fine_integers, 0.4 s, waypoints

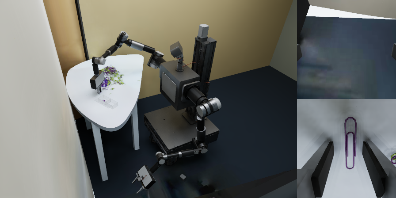R 668 -248 12, 0 1 -100, -67 -74 0, 25. L 633 399 -470, 73 -1 -68, 0 -100 2, 82. Base. Head -31 33. Camera 954 1305 1114, -34 -72 -61, -90 43 0
66803,-24780,1213,-29267,11280,78,2528,63331,39895,-47012,28672,187,12426,8188,0,0,0,-5384,5756

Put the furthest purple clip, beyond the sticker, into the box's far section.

66803,-24780,1213,-29269,11284,59,294,63346,39885,-47021,28673,181,12421,8188,0,0,6,-5385,5757
